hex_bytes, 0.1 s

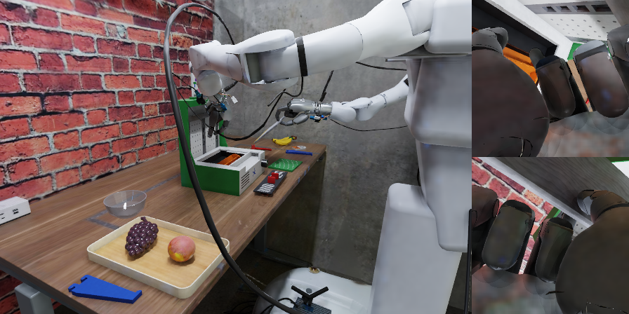R 190 205 1236, -75 64 13, 60 76 -25, 4, tips -13 -149 240, -13 -161 242, -3 -137 150, 18 -140 143, 34 -152 127. L -89 218 1045, -49 82 30, 41 -8 91, 28, tips -45 147 237, -45 184 237, -19 146 142, 0 150 132, 19 159 122. Camera 418, 0 28 96, 100 0 0

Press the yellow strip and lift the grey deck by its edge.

800800800800800800FFF800800800800800800800800800800800800800800800800800800800800800B47800800800800800800800800800800800800800800800
